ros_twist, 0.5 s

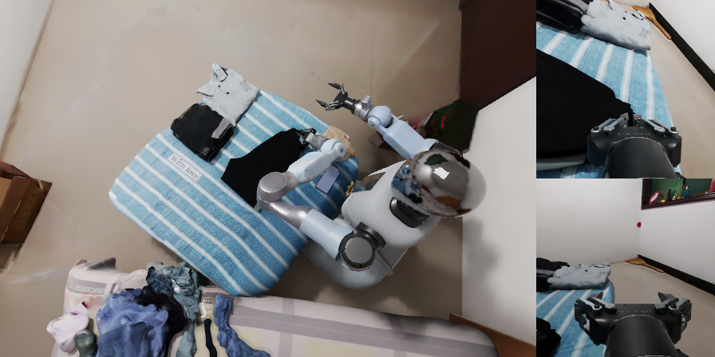R 506 -318 161, 96 12 -25, 13 -99 0, 103. L 475 -129 55, 68 -14 -72, 16 -93 34, 10. Camera 238 373 1414, 13 -16 -98, -74 -67 1

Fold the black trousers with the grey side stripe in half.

right_twist: {linear: {x: 0.000, y: 0.000, z: 0.000}, angular: {x: 0.00, y: 0.00, z: 0.00}}
right_gripper: {position: 0.103}
left_twist: {linear: {x: 0.001, y: -0.005, z: -0.024}, angular: {x: -0.02, y: 0.01, z: 0.01}}
left_gripper: {position: 0.000}
